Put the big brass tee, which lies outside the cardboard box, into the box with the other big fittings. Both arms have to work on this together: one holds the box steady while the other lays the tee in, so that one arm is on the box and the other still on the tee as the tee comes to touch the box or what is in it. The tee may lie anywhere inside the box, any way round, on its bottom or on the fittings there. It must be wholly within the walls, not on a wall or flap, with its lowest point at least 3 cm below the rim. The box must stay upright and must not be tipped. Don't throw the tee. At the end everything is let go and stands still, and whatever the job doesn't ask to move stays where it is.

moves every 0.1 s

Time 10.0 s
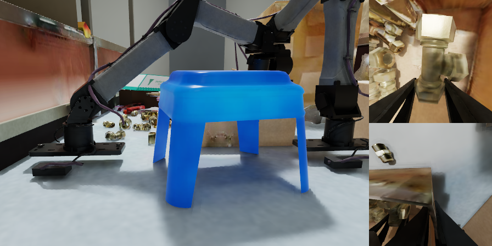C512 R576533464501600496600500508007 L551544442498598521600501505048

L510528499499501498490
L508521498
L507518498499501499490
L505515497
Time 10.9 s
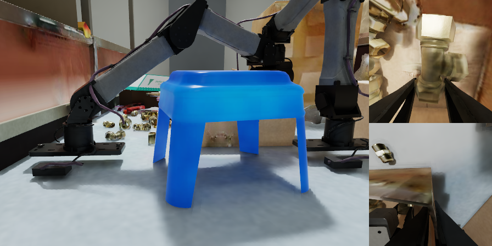C512 R576533464501600496600500508007 L553551443498598521600500505048

L503504497
L502503497
L502503497
L501503497
L501503497
L501503497
L500503497
L500503497
L500502497
L500503497
L500502497
L500503497
L500502498
L500502498
L500502498
L500502498
L500502498
L500502498
L500502498
R500500500500500500539 L500501499499500500520
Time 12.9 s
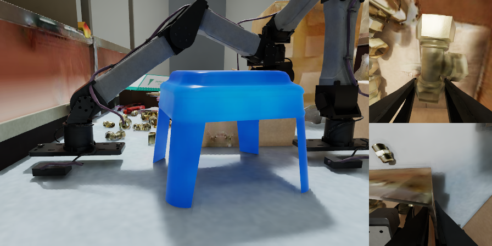C512 R576533465502600497600499506015 L553551443499598521600500505049

R500500500500500500539 L500501499499500500520
R498500496499496502523 L500493499499500499518
R495500490496494504500 L496483504501499499500
R494493489495493504500 L494465509503498498500
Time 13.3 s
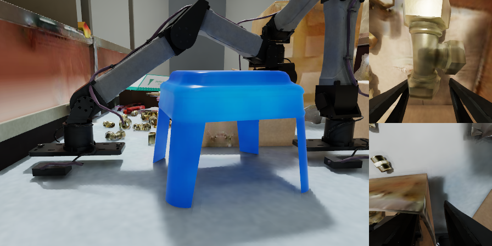C512 R577532467504600501600496503045 L555552440501598518600498503066

R495486489495494504500 L493448510505498496500
R495471491496495503500 L490426509506498494500
R496459493497496503500 L489406509507498490500
R496452493498496503500 L486403507507498491500
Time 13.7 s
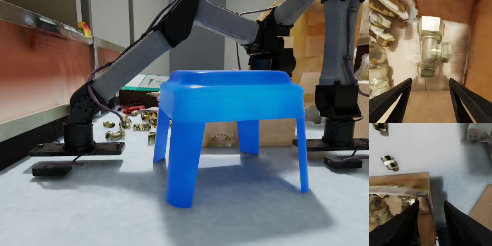C512 R577525468503600500600497504045 L554539439505598520600494503066

R498450489497496502500 L482411505506498494500
R499459486496496502500 L481433505504498498500
R499467484495496502500 L479450504503498501500
R500481484495497502500 L480466504503498502500
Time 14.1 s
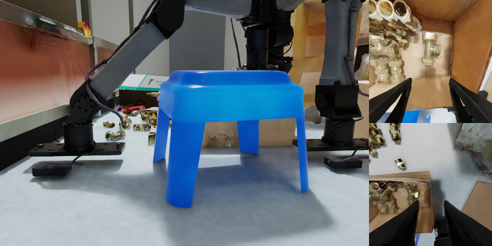C512 R576514468503600501600497505045 L553524439510597521599490503066

R499488485495497502500 L482472505503498501500
R498493488497497502500 L486474507504498500500
R497493491498497503500 L488474507504498499500
R497493493499497503500 L489474508504498499500
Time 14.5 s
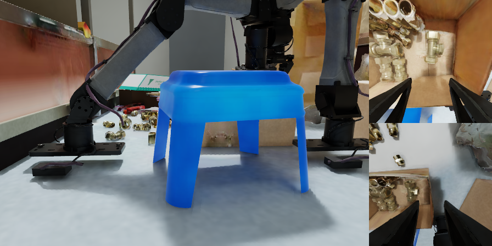C512 R577513467504600498600496505045 L551523438507598520600492503066

R497493493499497503500 L490474508504498498500
R497494495499497502500 L492475508504498498500
R498495497 L495481508504498498500
R499498499 L497490507503498499500
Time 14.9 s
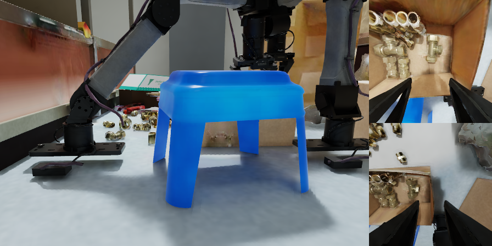C512 R576511465502600497600498507045 L550517438510597523599489503066

L497500505
L498505503
L499505502
L500505501
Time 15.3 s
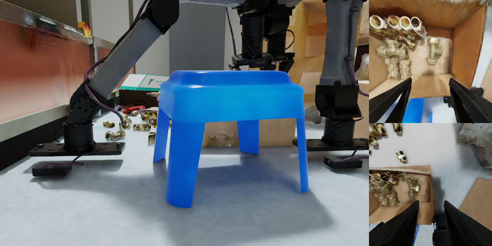C512 R576511465502600497600499508045 L549515440509596525599489504066

L500505500
L500505500
L500505500
L501504500
L502502500
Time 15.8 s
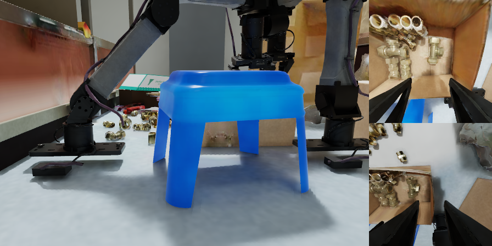C512 R576511465502600497600499508045 L549516440509597524599490504066

L502502500
L502502500
L502502500
L501502500
L501502500
L501502499
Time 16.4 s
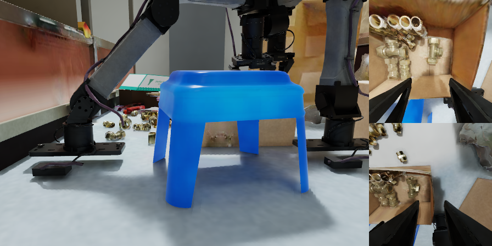C512 R576511465502600497600499508045 L549516440509597525599490504066

L500502499
hold
L500502499
hold
